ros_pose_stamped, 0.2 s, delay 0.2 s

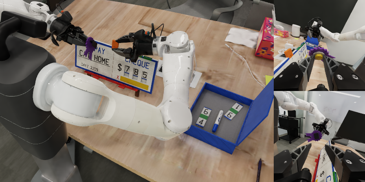R 392 -76 305, -20 96 -20, 95 23 20, 42. L 358 51 292, -4 -98 -21, -95 -3 30, 21. Camera -346 -552 1009, 59 31 -74, 47 -88 0
right_pose: {position: {x: 0.3921, y: -0.0756, z: 0.3049}, orientation: {x: -0.425, y: -0.646, z: -0.449, w: 0.448}}
right_gripper: {position: 0.0417}
left_pose: {position: {x: 0.3578, y: 0.0509, z: 0.2924}, orientation: {x: 0.620, y: -0.468, z: 0.361, w: 0.516}}
left_gripper: {position: 0.0214}

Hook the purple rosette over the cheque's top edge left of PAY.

right_pose: {position: {x: 0.4389, y: -0.0819, z: 0.2938}, orientation: {x: -0.554, y: -0.682, z: -0.304, w: 0.367}}
right_gripper: {position: 0.0418}
left_pose: {position: {x: 0.3701, y: 0.0740, z: 0.2955}, orientation: {x: 0.743, y: -0.433, z: 0.402, w: 0.315}}
left_gripper: {position: 0.0000}
